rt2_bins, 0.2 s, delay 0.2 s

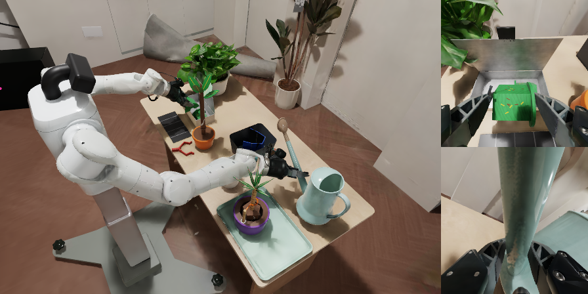R 704 -361 138, 84 -49 -23, -22 -70 68, 28. L 493 306 114, 72 -1 -70, -2 -100 0, 68. Camera 83 -829 1082, 31 59 -74, 89 -46 0

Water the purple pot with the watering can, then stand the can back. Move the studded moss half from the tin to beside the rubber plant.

0 128 128 128 128 128 128 255 120 113 129 127 128 127 75
